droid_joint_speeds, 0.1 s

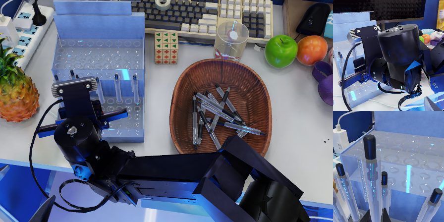R joints 56 134 87 35 42 8, 436 137 112, 95 24 -20, 24 -97 0, 9. L joints -19 3 1 2 15 2, 216 185 185, 83 -55 -2, -55 -83 -1, 88. Camera -3 -1 724, 55 -5 -83, -4 -100 4

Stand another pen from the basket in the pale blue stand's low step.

[0.00, 0.02, -0.04, 0.04, 0.00, 0.00, 1.00, 0.00, 0.00, 0.00, 0.00, 0.00, 0.00, 0.00]
